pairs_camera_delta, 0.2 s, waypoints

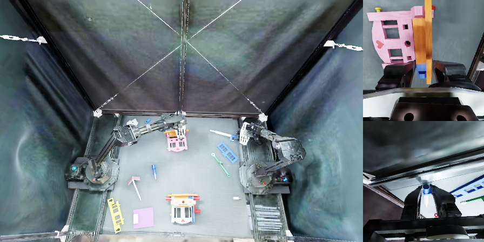R 370 108 1309, -22 31 92, -32 87 -37, 18. L -5 73 1259, -3 40 92, -8 -92 39, 28. Camera 1215, 2 -47 -88

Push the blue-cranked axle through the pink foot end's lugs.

R: position x=+0 y=-10 z=-19 rotation rx=-0.2 ry=+0.1 rz=+0.0 grip=-18 | L: position x=+0 y=+0 z=+0 grip=-28
